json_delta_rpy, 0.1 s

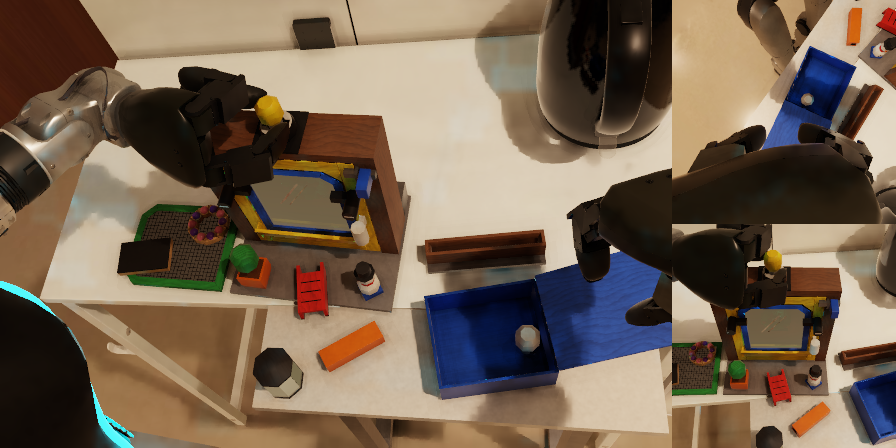R 253 -267 188, -25 25 -94, 74 67 -2, 32, tips -30 63 127, -27 102 122, -56 44 54. L 368 41 234, 71 -61 -35, -68 -73 -11, 31, tips 7 66 131, 4 103 134, 43 41 59. Camera 22 -196 708, 44 27 -86, 21 -96 -20

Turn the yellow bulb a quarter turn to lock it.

{"left": {"position": {"x": 0.5, "y": 0.3, "z": -0.1}, "rotation": {"roll": 0.0, "pitch": -0.1, "yaw": 0.3}, "grip": 0.43, "index": {"index_x": 0.3, "index_y": 1.3, "index_z": 0.3}}}
